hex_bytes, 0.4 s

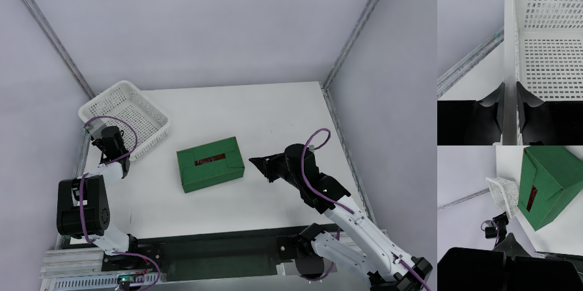R 116 725 343, -46 56 69, 17 82 -55, 0. L -452 855 490, -68 32 66, 68 -5 73, 20. Camera 959, 0 88 48, 100 0 0

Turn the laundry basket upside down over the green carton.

800800800800800800FFF89E7659AE5097F3906FFF
